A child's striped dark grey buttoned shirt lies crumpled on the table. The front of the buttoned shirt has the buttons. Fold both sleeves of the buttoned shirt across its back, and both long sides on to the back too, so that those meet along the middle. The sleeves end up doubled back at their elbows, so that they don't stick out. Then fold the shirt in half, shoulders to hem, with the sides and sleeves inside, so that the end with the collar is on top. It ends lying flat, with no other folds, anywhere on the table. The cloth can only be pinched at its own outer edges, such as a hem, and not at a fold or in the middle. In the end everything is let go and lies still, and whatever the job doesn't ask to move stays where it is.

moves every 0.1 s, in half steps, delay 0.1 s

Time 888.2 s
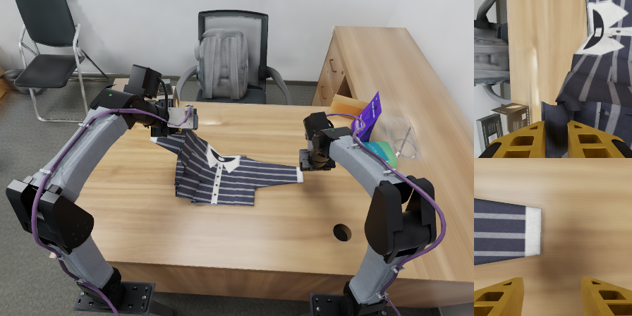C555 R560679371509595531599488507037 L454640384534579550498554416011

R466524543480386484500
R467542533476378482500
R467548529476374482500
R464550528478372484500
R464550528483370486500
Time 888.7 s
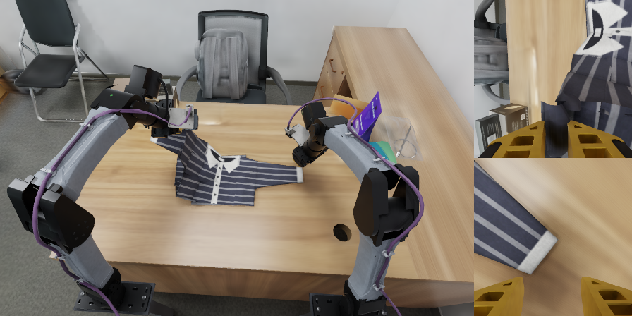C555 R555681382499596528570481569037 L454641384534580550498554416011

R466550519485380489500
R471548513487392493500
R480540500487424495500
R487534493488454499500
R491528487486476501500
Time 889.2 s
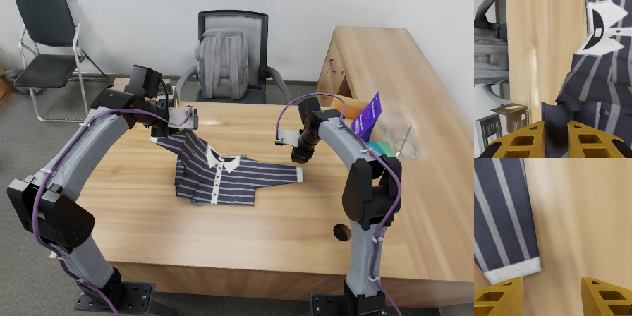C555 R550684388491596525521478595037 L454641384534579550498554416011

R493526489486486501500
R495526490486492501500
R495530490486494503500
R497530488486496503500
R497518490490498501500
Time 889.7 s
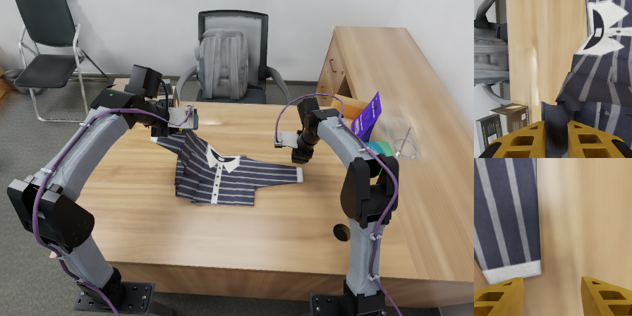C555 R550687387489597520516482597037 L454641384534579550498554416011

R498504496
R498494500
R498496500
hold
hold
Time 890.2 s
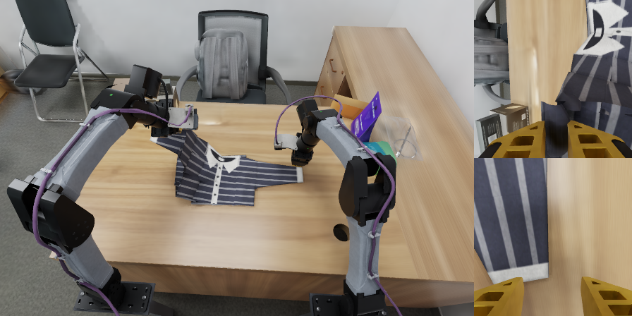C555 R550688386488598517515484598037 L454641384534579550498554416011

hold
R496520502
R494540505502502502500
R494554505
R494560503
R491554509
R491546511506502501500
R493542509
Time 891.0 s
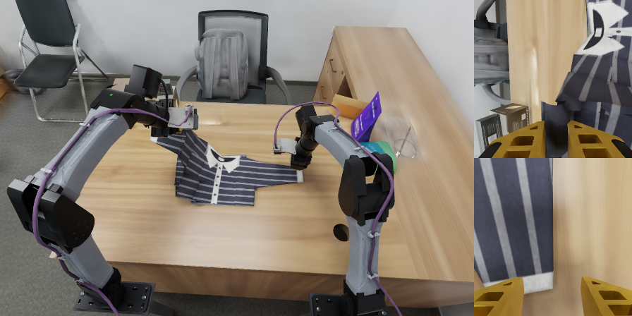C555 R550695386488598517515485598037 L454641384534579550498554416011

R493540507
R493536509
R495538509
R494542505
R496538502
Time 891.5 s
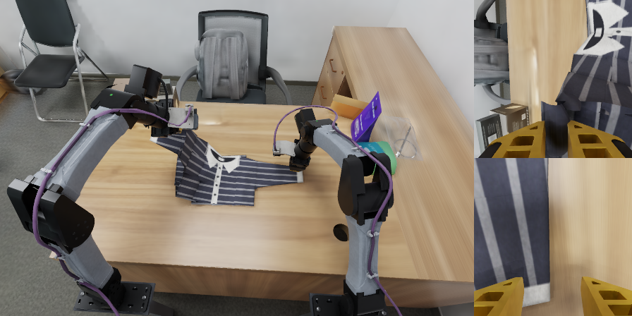C555 R549698387488597519515483597037 L454641384534579550498554416011

R496530500
R496524500
R496522498
R496522498
R496522498
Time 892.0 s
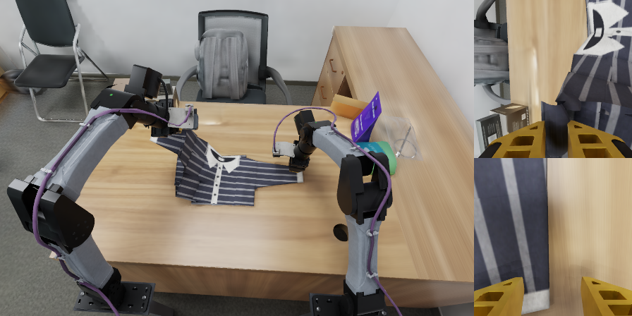C555 R549700387488597519515483597037 L454641384534579550498554416011

R496518498
R496512500
R496506500
R496502500
hold
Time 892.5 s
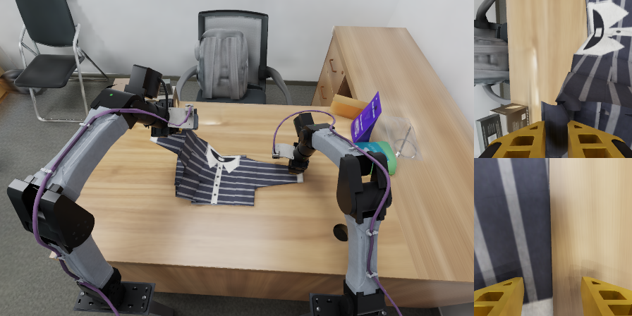C555 R549702387488597520517483597037 L454641384534579550498554416011

hold
hold
hold
R502500498498500500463
R502500500498500500463
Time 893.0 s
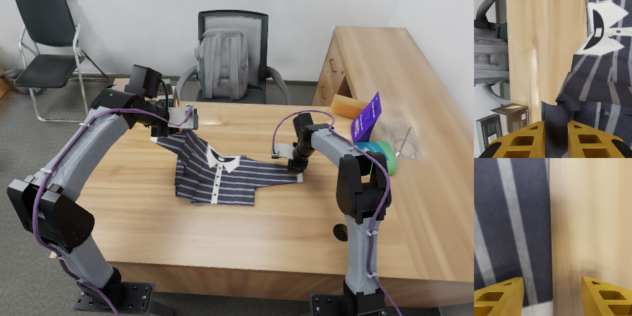C555 R549702387488597520517483597016 L454641384534579550498554416011

R502500500498500500485
R502498500498500500490
R502496500500500500490
R500492502500500500490
R500494502
R500492504
R500492502
R500494502
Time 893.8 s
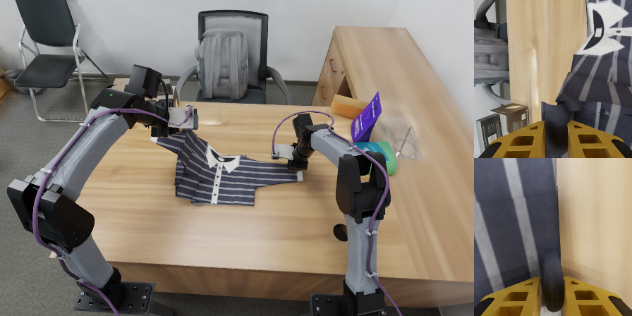C555 R549703387488597519517483597012 L454641384534579550498554416011

R500496502
hold
hold
R506474497510496499490 L496498500502502500490
R510446495518492498490 L492498501504502500490
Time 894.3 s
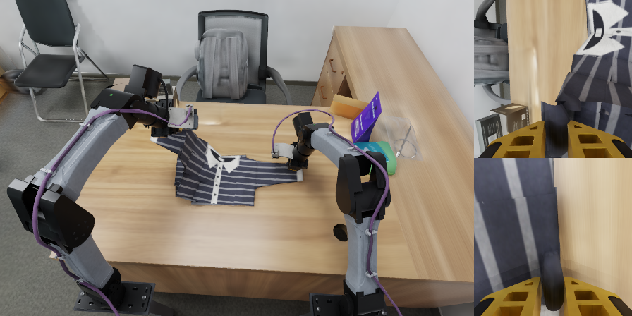C555 R549702387488597519517483597012 L454641384534579550498554416011

R517408492530488497490 L486496501508504499490
R522362500544484496490 L482496502510506499490
R525330510556480495490 L476494504514508499490
R530326515562480494490 L478482504520510498490
R539340508562488492490 L482466504528510495490
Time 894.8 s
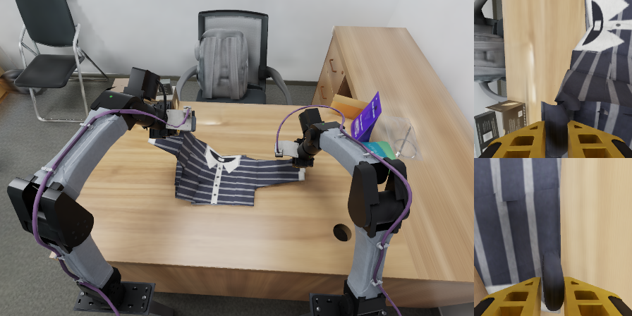C555 R550683383485593534508467594012 L451644385532580550498553416011

R549354505561494490490 L486456505536510495490
R555356505563498490490 L487454509540510494490
R555350507567500489490 L487454513540510494490
R554344521571502491490 L489444527548510495490
R551340533575504491490 L490434537554510495490
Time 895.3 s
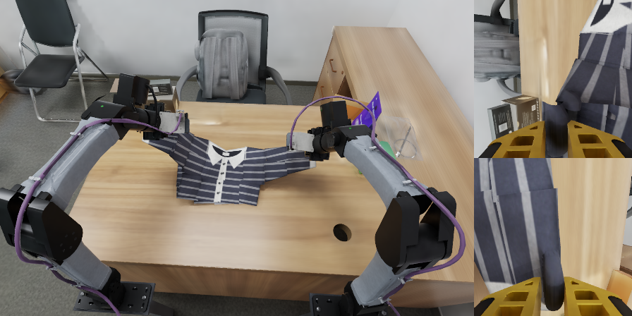C555 R556660380484579559505441581011 L447641386533572561498565424011

R549338551581504490490 L491418549564510496490
R548338560583506490490 L492402559572510495490
R546332564587506490490 L492392565578508494490
R544324564589506489490 L492384567582508496490
R542326578590506491490 L496376579582508496490
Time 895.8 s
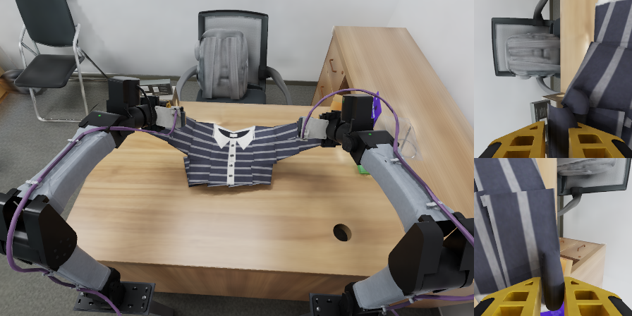C555 R561639390485553583503416554011 L445633396535550579499585447011

R537330591586506492490 L497366591580508496490
R534336603584506492490 L500368604576508499490
R529342614582506494490 L501376612572506499490
R526338604576506495490 L502366600566506500490
R527324590572504495490 L500352584562506500490
